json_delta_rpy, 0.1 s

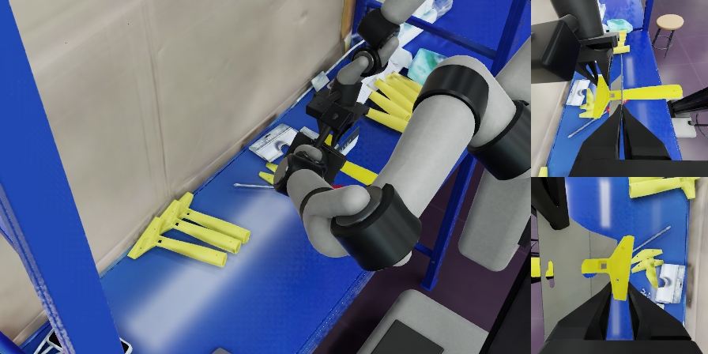R 355 21 128, -1 41 -91, 100 0 -1, 24. L 303 100 170, 7 -78 -62, -99 -1 -11, 1. Camera -144 867 1081, 42 -53 -74, -79 -62 0

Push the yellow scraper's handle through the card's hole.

{"right": {"position": {"x": -1.6, "y": -1.0, "z": -0.7}, "rotation": {"roll": -0.2, "pitch": -0.1, "yaw": 0.2}, "grip": 0.09}, "left": {"position": {"x": -1.4, "y": -0.9, "z": -0.9}, "rotation": {"roll": 0.2, "pitch": -0.7, "yaw": 0.0}, "grip": 0.00}}
